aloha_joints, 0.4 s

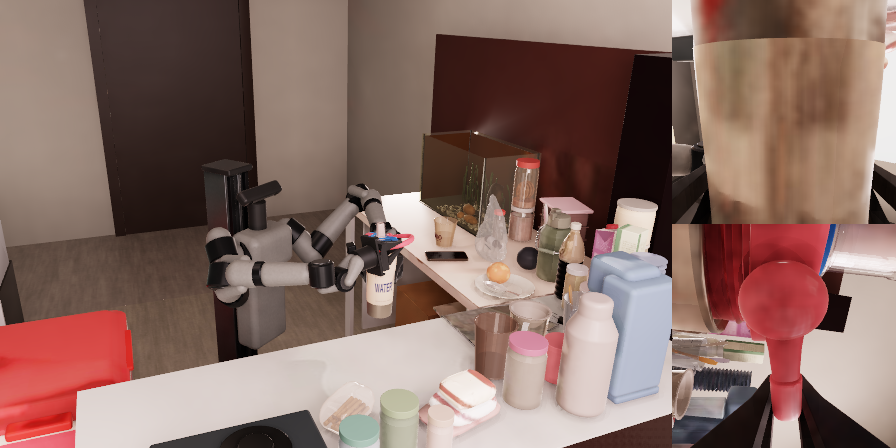R joints 48 149 84 -77 28 -49 7, 581 -60 292, 36 93 10, -22 -2 98, 14. L joints 37 139 83 -123 -52 -3 11, 513 -31 166, 48 -85 -22, 87 49 0, 79. Torso joints 408. Base. Camera 1277 -1333 878, -54 77 -34, 82 58 0
[0.649, 2.432, 1.445, -2.154, -0.909, -0.050, 0.197, 0.87, 0.835, 2.593, 1.464, -1.352, 0.485, -0.862, 0.126, 0.15, 0.408, 0.000, 0.000, 0.000]

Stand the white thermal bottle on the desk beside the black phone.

[0.649, 2.432, 1.446, -2.154, -0.909, -0.050, 0.198, 0.43, 0.849, 2.590, 1.464, -1.358, 0.470, -0.862, 0.137, 0.00, 0.408, 0.000, 0.000, 0.001]
